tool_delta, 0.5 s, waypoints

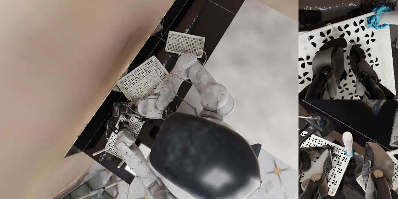R -160 917 108, -76 65 3, 3 0 100, 41. L -176 1140 46, -16 86 48, 60 -31 74, 4. Camera 1196, 0 98 18, 100 0 0

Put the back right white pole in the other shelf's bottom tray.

R500500530500500500486 L496497509500500500499
